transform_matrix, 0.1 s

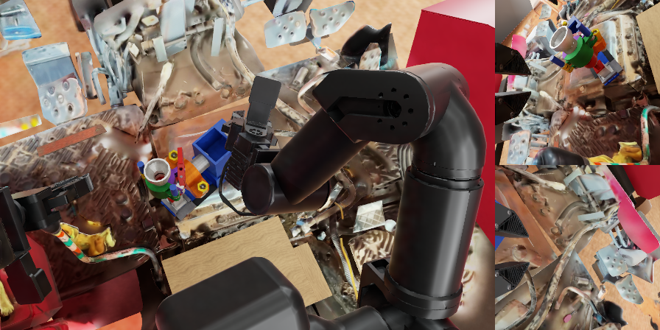R 495 -202 299, 66 -30 -69, -55 -81 -18, 30. L 441 151 378, 50 -50 -71, 34 87 -37, 21. Camera 7 4 1167, 41 -16 -90, -38 -93 0
right matrix: 0.512 -0.553 0.657 0.495 -0.500 -0.814 -0.296 -0.202 0.699 -0.177 -0.693 0.299; gripper: 0.030
left matrix: -0.798 0.339 0.499 0.441 0.058 0.866 -0.497 0.151 -0.601 -0.367 -0.710 0.378; gripper: 0.021

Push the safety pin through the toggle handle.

right matrix: 0.485 -0.567 0.666 0.490 -0.494 -0.806 -0.326 -0.227 0.722 -0.170 -0.671 0.283
left matrix: -0.797 0.340 0.500 0.441 0.058 0.866 -0.496 0.151 -0.601 -0.367 -0.710 0.378
